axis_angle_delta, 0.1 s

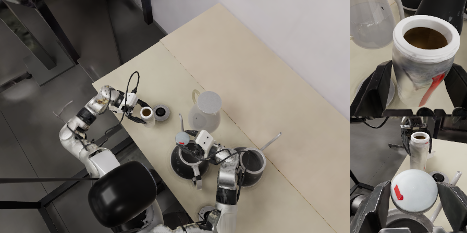R 252 69 206, -39 86 -33, 91 40 -3, 50. L 206 238 136, 49 -78 -39, -84 -54 2, 50. Camera 102 -88 996, 21 29 -94, 81 -59 0

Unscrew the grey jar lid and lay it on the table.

right position: 0.0 -2.1 0.5; rotation: 0.63 0.08 -0.78 4.0; gripper: 0.9
left position: -0.4 2.2 0.6; rotation: 0.01 -0.18 0.98 4.8; gripper: 0.8
